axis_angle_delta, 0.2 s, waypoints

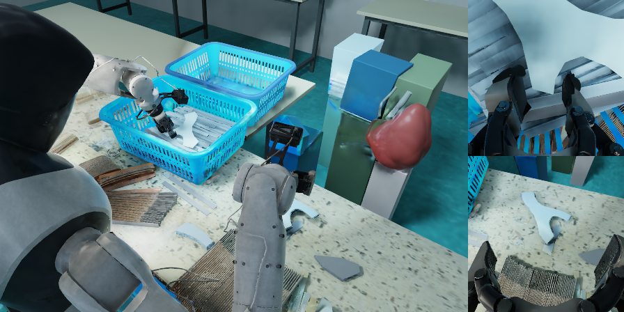R 458 -340 299, 81 23 -54, 27 -96 -1, 120. L 551 212 131, 34 -10 -93, -30 -95 0, 39. Camera -126 -639 888, 60 49 -64, 63 -78 0

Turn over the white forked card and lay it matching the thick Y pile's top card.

left position: 0.1 0.0 0.9; rotation: 0.02 0.09 1.00 0.9; gripper: 5.0
